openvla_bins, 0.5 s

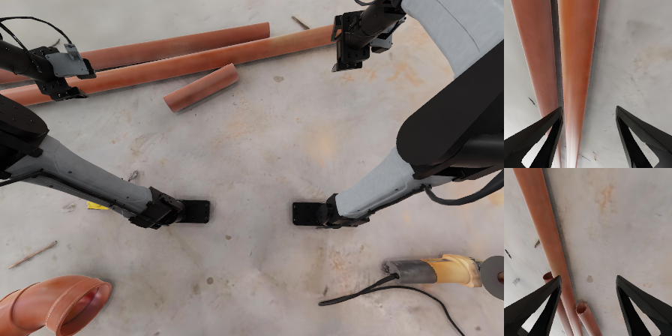R 242 -328 470, -4 -21 98, 14 97 21, 77. L -538 -261 501, -11 -16 98, 33 93 19, 75. Camera 549, -1 -16 -99

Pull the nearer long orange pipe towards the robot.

116 122 129 129 127 127 197 127 122 129 128 129 139 194
